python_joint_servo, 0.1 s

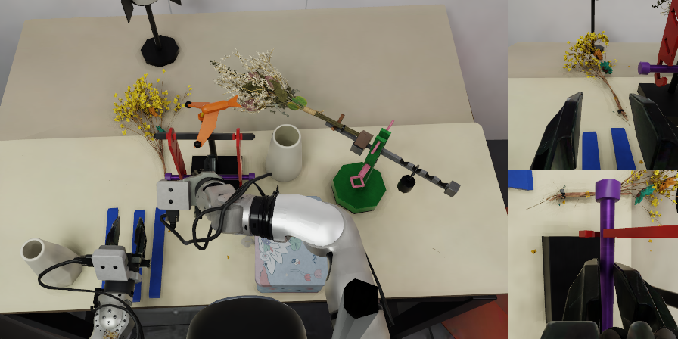R joints -103 -13 85 19 51 51 3, 372 96 101, 61 32 -73, 77 -4 63, 10. L joints 18 42 1 -30 -38 -3 15, 282 215 113, 100 -5 0, -5 -100 1, 34. Camera -9 -3 864, 46 -2 -89, -5 -100 -1
right.servo_j([-1.802, -0.223, 1.482, 0.336, 0.884, 0.889, 0.052])
right.gripper.move(0.010)
left.servo_j([0.322, 0.742, 0.019, -0.530, -0.655, -0.060, 0.262])
left.gripper.move(0.034)

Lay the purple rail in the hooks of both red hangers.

right.servo_j([-1.797, -0.214, 1.497, 0.353, 0.871, 0.881, 0.051])
right.gripper.move(0.000)
